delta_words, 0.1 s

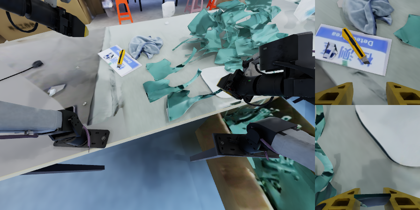R 256 319 276, -18 76 63, 84 45 -30, 23. L -283 173 433, 40 68 62, 84 0 -54, 33. Camera 415, -2 85 52, 100 2 0

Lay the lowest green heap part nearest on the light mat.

R left 3 down 9 away 4 tipaway 1 cw 1 tipleft 1 close 23 L right 0 tipaway 0 open 1
